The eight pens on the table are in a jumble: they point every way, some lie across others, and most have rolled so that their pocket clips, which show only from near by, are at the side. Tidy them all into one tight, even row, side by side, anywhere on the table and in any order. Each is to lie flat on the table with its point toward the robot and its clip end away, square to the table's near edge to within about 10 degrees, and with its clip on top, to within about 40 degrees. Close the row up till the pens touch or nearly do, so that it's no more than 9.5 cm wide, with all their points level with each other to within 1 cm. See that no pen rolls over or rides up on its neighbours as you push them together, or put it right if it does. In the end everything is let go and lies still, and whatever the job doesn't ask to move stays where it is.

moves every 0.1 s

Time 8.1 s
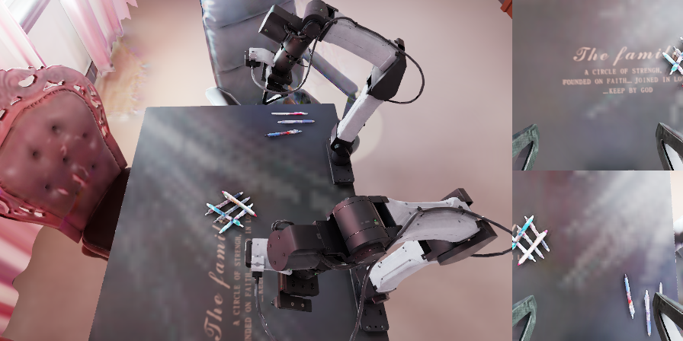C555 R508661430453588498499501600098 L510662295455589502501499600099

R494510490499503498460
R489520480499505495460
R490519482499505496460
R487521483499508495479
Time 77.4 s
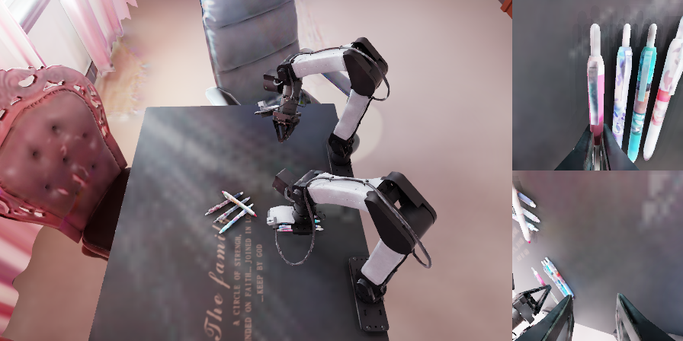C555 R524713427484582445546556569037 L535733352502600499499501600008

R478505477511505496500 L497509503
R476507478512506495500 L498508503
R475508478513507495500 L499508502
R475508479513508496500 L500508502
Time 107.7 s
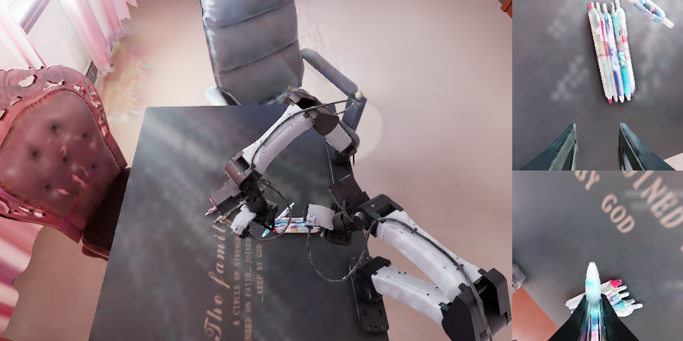C555 R515723349542585469439552560010 L550716343471592526521480596036

R543497478482497484500 L502508491498527521500
R542497478482497484500 L497504498487544523500
R540496478482497485500 L493499504479558526500
R539495479483498486500 L494500504474566527500
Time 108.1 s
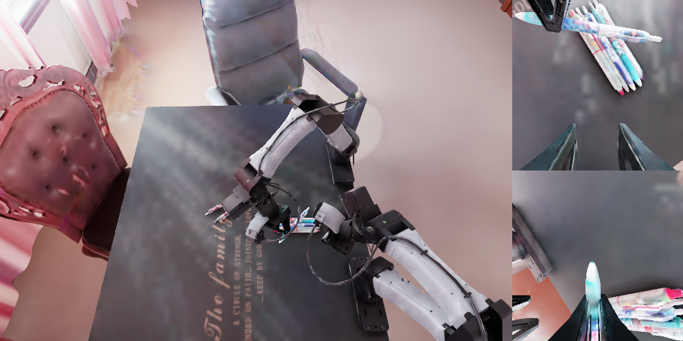C555 R527724345554574459447567551010 L551717341464589529559497581036

R536495480484498487500 L495500505473570527500
R532494482485498488500 L495500505474567526500
R524494485487499490500 L496500505480554521500
R520495488489499491500 L496500505482549519500
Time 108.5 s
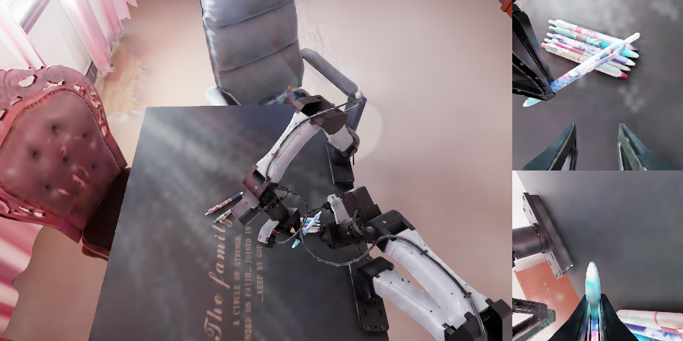C555 R535724341562563453453577543010 L551717341464589528591527532036

R518495490490499492500 L496500505484544518500
R518495490491499493500 L496500505486541516500
R517496492492499494500 L496500505488536514500
R513496493493499495500 L497500506492526511500
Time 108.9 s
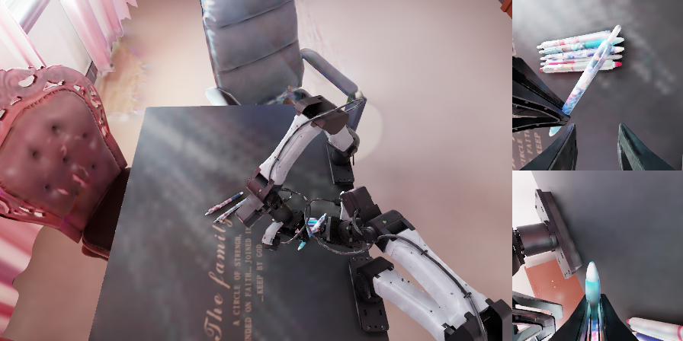C555 R539723340565558450457582539010 L551717341463589528591541492036

R512496494494499495500 L498500506491529511500
R512497494494499495500 L497500506489533513500
R515498494494499494500 L497500506487539515500
R514498495494499494500 L497500506489534513500
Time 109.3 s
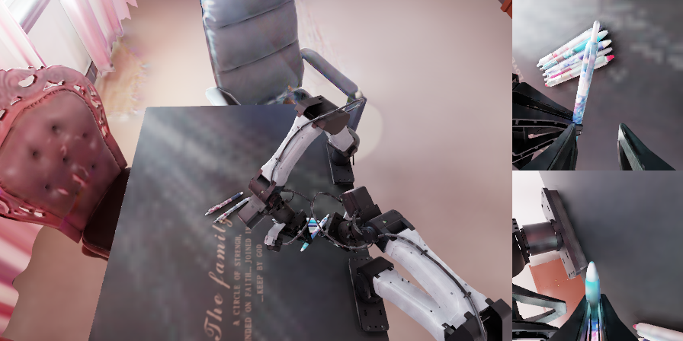C555 R541723339566555448459584536010 L550717341463589527580546460036

R511497495495499495500 L498500506493524509500
R507497496496499497500 L498500506498514506500
R506497497496499497500 L498500506501508504500
R506498497497499497500 L498500506502505503500
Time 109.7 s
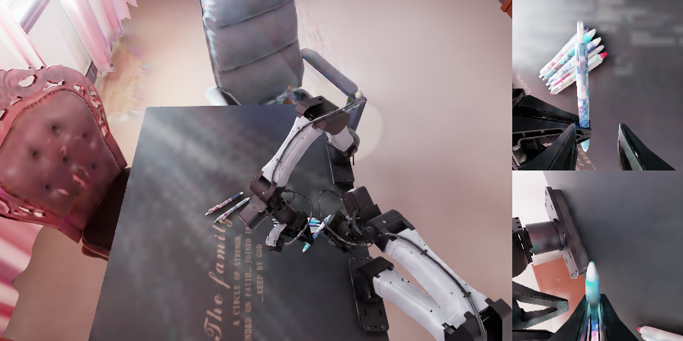C555 R542723338567553448460585535010 L550717341462589527571546447036

R506498497497499497500 L498500507503503502500
R506499498498500498500 L498500507503502502500
R504500499 L498500506503502501500
R502501501 L499500504
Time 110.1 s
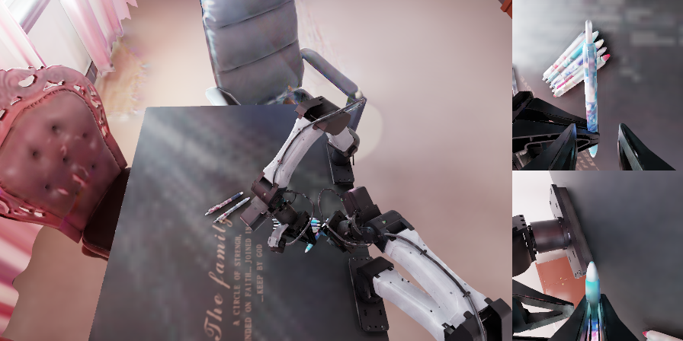C555 R543722338568550447461586532010 L550717343461588529569548446036

L500500503
hold
hold
hold
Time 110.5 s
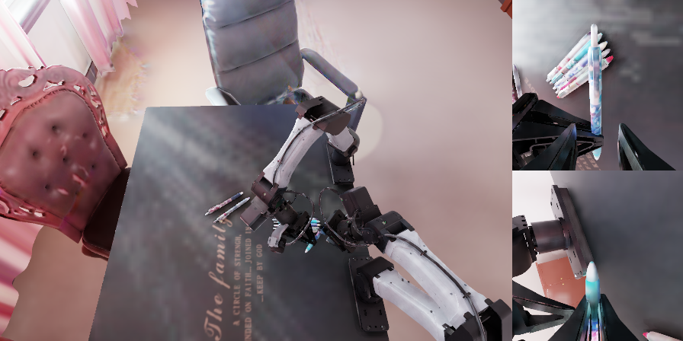C555 R543722338568550447461587532010 L550717343461587530568549446036

hold
hold
hold
hold
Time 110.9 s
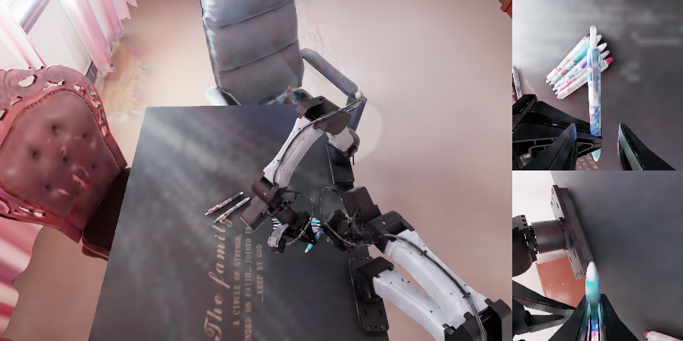C555 R543722338568550447461586532010 L550717343461587531568549446036

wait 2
L497506502
L494512505
L491517507
L489517509
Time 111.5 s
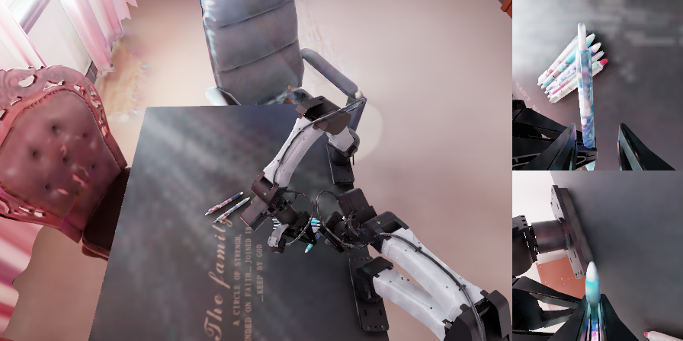C555 R543722338568550447462586532010 L549722343463588528569547445036

L491509509
L493502509503500502500
L495497507503500502500
L496497504
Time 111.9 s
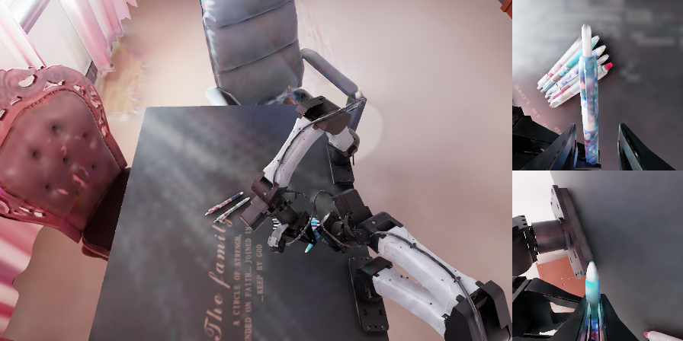C555 R543722338568550447462586532010 L548723345462588530568548445036

L498499502
L498499501
hold
hold
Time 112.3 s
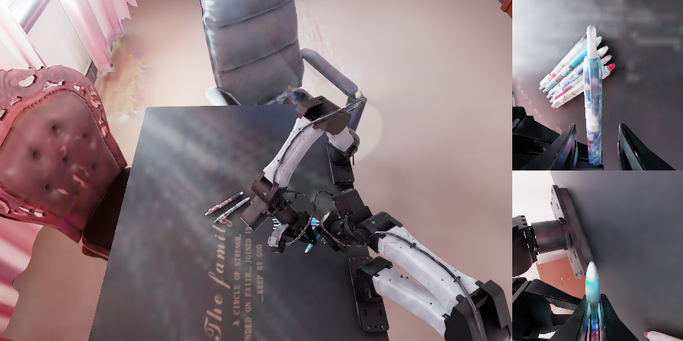C555 R543722338568550447462586532010 L547723346462587530568549446036

L499500500500500500471
L499499500500500500471
L500499500500500500486
hold
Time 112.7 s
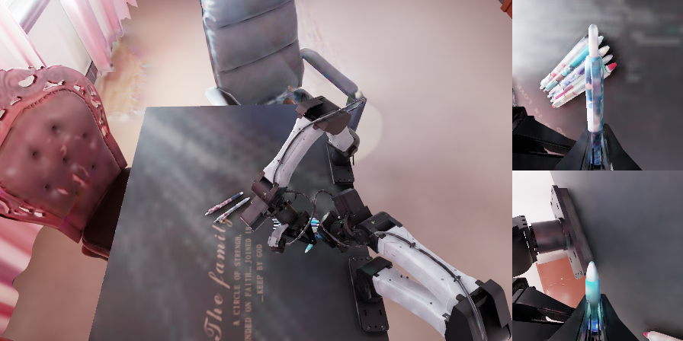C555 R543722338568550446462586532010 L547723346461587530568549446010

hold
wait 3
R500500500500499500517
R500500500500499500517
R500500500500499500512
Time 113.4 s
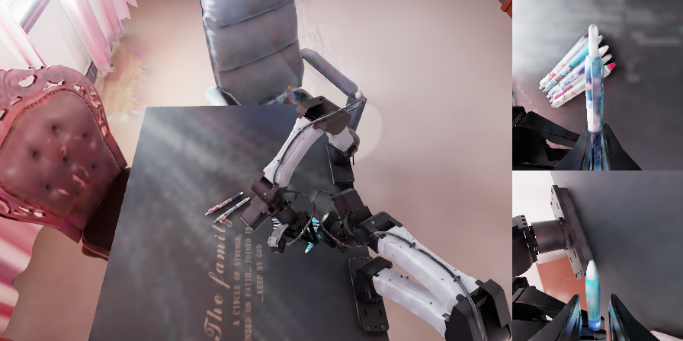C555 R543722338568550447462586532026 L547723345462587530568549445010

hold
hold
hold
R491495505
